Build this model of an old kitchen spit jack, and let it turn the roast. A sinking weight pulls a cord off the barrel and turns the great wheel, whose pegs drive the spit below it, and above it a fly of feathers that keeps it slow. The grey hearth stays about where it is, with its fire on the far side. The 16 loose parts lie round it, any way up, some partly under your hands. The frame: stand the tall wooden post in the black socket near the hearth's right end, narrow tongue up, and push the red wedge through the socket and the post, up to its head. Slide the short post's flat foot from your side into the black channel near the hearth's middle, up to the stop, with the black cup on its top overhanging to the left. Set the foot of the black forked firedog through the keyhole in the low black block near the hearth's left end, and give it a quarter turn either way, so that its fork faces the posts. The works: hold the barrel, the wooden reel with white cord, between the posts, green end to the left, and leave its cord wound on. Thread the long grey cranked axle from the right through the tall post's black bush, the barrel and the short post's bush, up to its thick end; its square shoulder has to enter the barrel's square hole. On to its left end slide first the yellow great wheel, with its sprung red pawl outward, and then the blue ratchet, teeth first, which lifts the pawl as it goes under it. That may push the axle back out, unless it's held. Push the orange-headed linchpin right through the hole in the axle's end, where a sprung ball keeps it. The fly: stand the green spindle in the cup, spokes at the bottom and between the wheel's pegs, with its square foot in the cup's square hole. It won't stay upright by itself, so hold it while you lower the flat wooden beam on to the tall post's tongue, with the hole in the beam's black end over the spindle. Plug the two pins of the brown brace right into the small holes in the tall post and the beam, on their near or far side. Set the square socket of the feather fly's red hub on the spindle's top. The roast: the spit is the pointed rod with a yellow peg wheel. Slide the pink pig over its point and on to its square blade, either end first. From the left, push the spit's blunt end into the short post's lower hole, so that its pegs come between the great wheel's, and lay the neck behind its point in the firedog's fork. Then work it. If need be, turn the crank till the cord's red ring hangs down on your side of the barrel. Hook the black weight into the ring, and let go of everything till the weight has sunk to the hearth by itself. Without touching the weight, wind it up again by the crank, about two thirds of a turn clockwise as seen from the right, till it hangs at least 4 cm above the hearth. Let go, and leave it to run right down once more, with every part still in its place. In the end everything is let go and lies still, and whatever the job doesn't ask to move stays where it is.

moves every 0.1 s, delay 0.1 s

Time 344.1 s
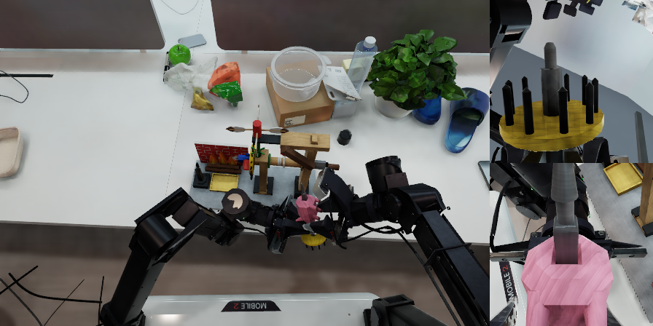C561 R526672309423563510540535585053 L531682305593488466536533587012

R496492505504499504500 L501500494
R497494503503499503500 L500500496
R498495503 L500501497
R499497502 L499501498
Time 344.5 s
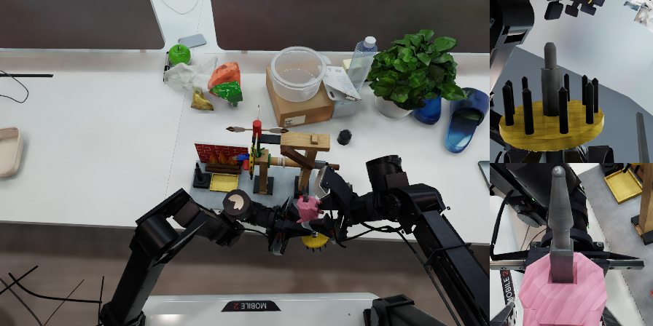C561 R525671310421561511538534586053 L532682304593488465537533587012

hold
hold
hold
hold
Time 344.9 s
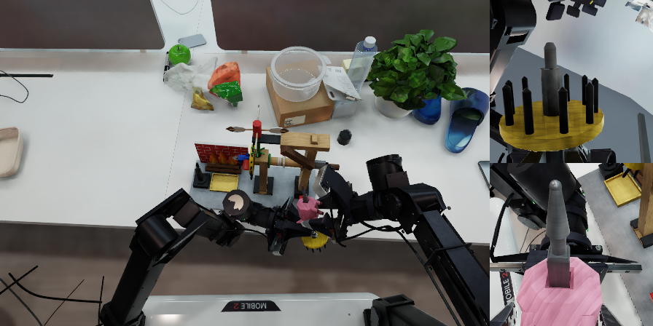C561 R525670310421560511538534586053 L532682303593488465537533587012

R512491498
R524483496
R519487494
R519488491498497500500
R525483492
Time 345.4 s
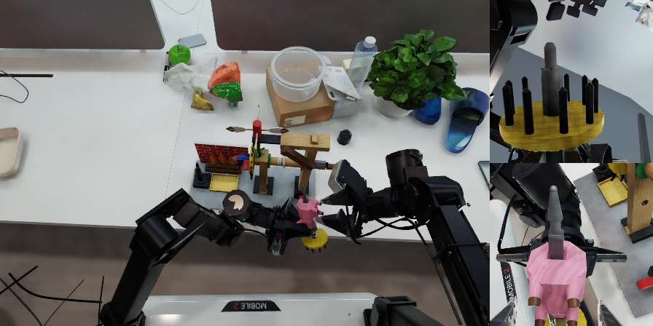C561 R532664310421560513539533586053 L532682303593488465537533587012

R519487492
R509499498503496500500 L494497495494496502490
R506506507508495500500 L487494490488491504490
R507508513512495500500 L486492492485487504490
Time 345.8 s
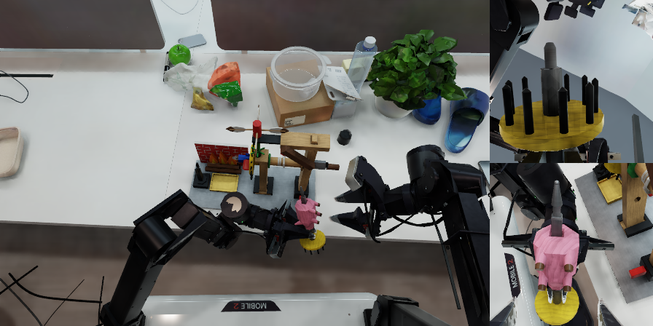C561 R538661310420559512537531588053 L530682302594489468534538586012

R507509514512494501500 L487493498485485503490
R507509515512494501500 L486496502484485503490
R507509514512494500500 L485496504484485503490
R507508514513495500496 L485496506484485503490
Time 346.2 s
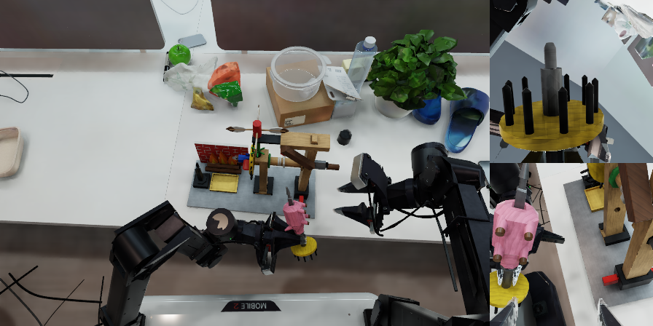C561 R542664316419557517531517593053 L524680299599490486517556581012

R507508514513495500500 L485498507484485503490
R507509514512495500495 L485501508484485503490
R507509514512495500500 L485502508484485503490
R507509514512495500500 L485502509484485502490
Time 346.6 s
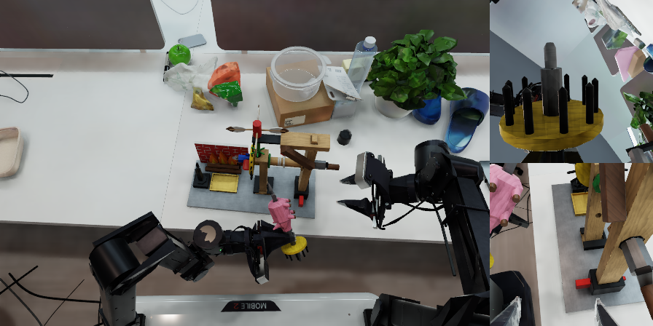C561 R544666322419554521527503596049 L518679300600492504502569572012

R507508514513495499500 L484502510484485502490
R507508514513496499500 L483503511484484502490
R507508514513496499500 L483503512484484502490
R507509514512496499495 L483504513484484501490
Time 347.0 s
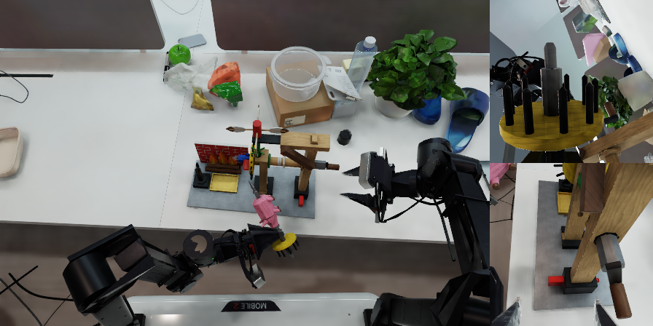C561 R548670329418551526521485597048 L511679303596498527486583554012

R507509514512496499495 L483505513485484501490
R507508514512496499500 L482506513485483501490
R506508514512496499500 L482506514486483500490
R506508514513496498500 L482507516486482500490
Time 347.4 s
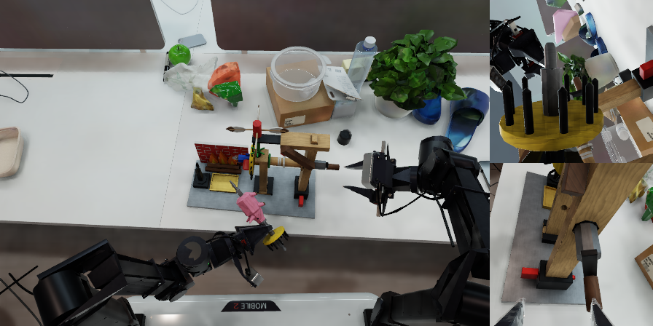C561 R551673335417548530517470594044 L504680308589505546477591535012

R507507514513496498500 L482507516486482500490
R507508514513496498500 L481507516487482499490
R507508514512496498500 L480508516487482499490
R504504509508498499500 L480508518488481499490
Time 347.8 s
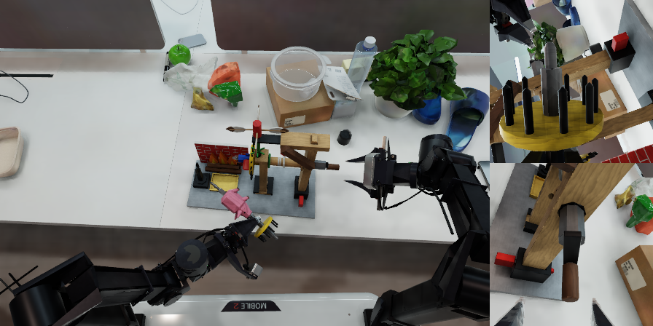C561 R553676340417544534512455588044 L497682313576513563472595514012

R501501503503499500500 L481508519489481499490
L481508522490480498490
R499500498 L480508524491480498490
R499501498 L479508527492479497490
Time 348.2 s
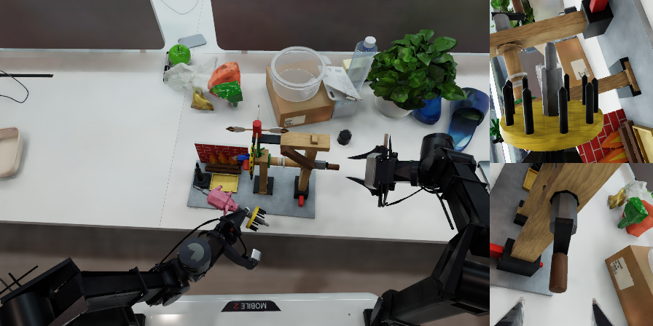C561 R554676342417543536510449585044 L490684320559521578473596495012

R499501498 L479510529493479497490
R499501498 L482511531494482498490
L485509530496486498490
L489507526497489499490
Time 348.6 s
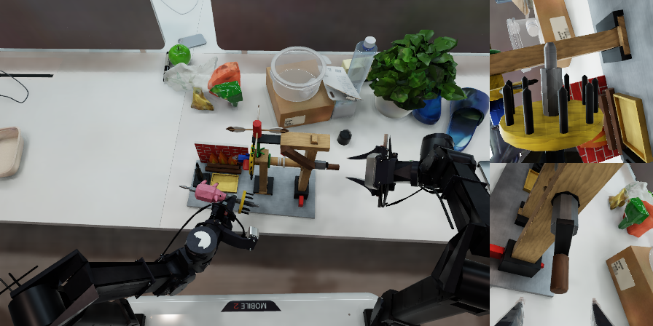C561 R554676342417543535510450586044 L483687329542526587478596482012

L495504521499494499490
L500501518500497499490
L502500515
L503498509
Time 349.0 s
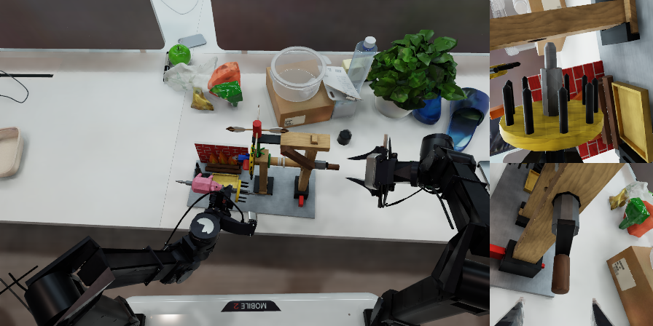C561 R554676342417543535510450586044 L480690337533528590481595477012

L502498508
L503498508
L502498510
L502499509
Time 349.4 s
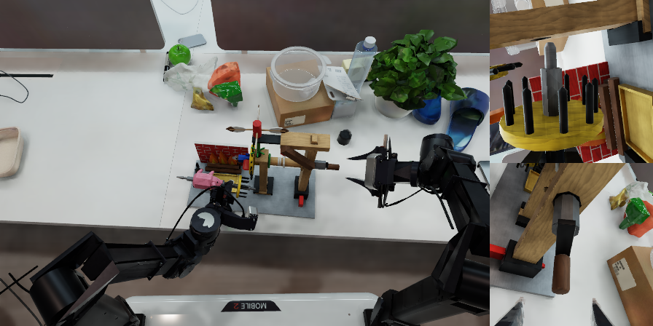C561 R554676342417543535510450586044 L481689340533528590482596477012

L502500509
L503500508
L502499505
L501499503
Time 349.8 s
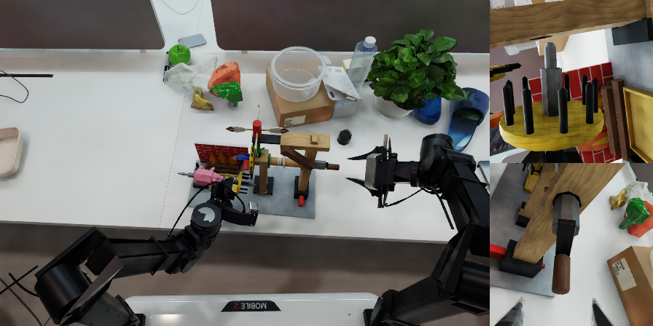C561 R554676342417543535510450586044 L481689343533528590482596477012

L501499502
L501499502
L501499502
L501499502
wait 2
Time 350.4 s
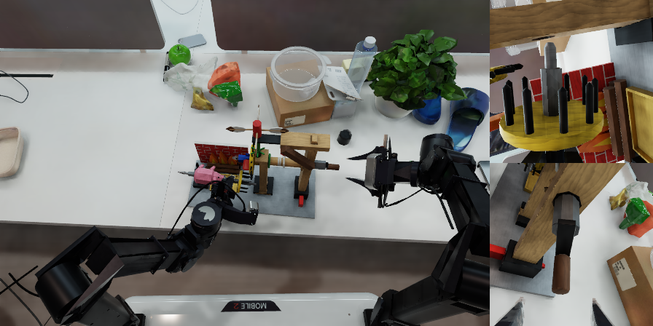C561 R554676342417543535510450586044 L481689343534528590481596478012

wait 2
L500499503
L501499506
L501499507
L500500505
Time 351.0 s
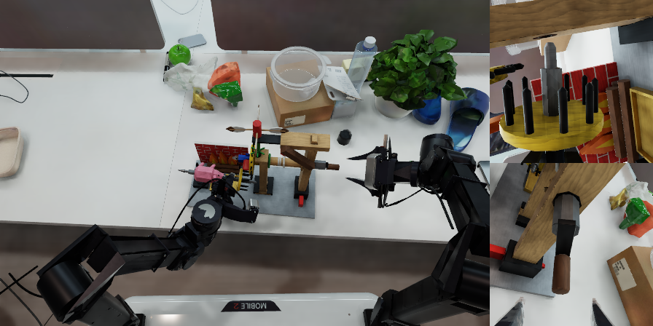C561 R554676342417543535510450586044 L481689345533527590482596478012

L500501505
L501501506
L501501507
L501501504
